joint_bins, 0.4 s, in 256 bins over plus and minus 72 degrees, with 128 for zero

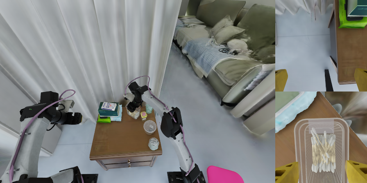R joints 33 137 132 -67 -6 -19, 441 -2 111, 21 26 -94, 80 -60 1, 57. L joints 13 71 78 -73 6 12, 262 352 239, 42 0 -91, 0 -100 0, 85. Camera -89 -11 822, 70 -3 -71, -2 -100 2

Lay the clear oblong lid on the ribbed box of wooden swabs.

128 127 126 129 128 128 126 128 128 128 128 128 128 230
